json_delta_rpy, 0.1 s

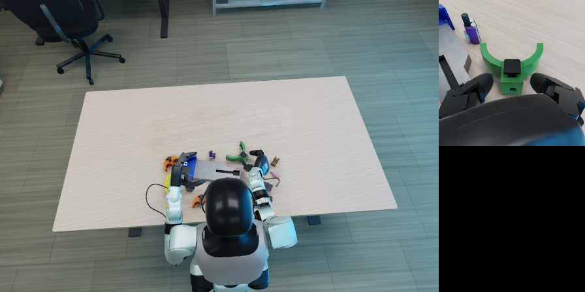R 385 -104 58, 61 60 -52, 70 -71 1, 47, tips -13 54 127, -14 110 126, -47 42 55. L 276 103 224, 29 -96 -5, 88 25 40, 94, tips 19 25 124, 20 135 130, 46 40 54. Camera -112 27 1105, 47 -1 -88, -5 -100 -2

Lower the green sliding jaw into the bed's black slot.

{"right": {"position": {"x": 1.7, "y": 2.2, "z": -1.5}, "grip": 0.46}}
